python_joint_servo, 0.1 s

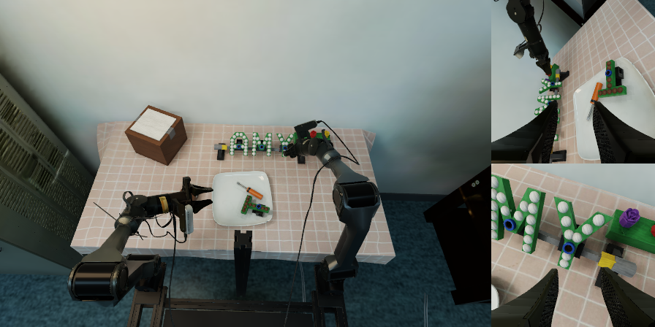R joints 8 106 -72 17 25 -27, 466 -205 125, 56 20 -80, 37 -93 2, 42. L joints 3 63 -22 92 -64 -4, 205 109 208, 38 -87 -32, -64 0 -77, 34. Camera -190 -1 1019, 54 -1 -84, 1 -100 2
right.servo_j([0.133, 1.850, -1.254, 0.291, 0.434, -0.478])
right.gripper.move(0.042)
left.servo_j([0.046, 1.095, -0.384, 1.609, -1.111, -0.077])
left.gripper.move(0.034)

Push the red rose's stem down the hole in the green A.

right.servo_j([0.019, 1.963, -1.359, 0.227, 0.329, -0.318])
left.gripper.move(0.035)
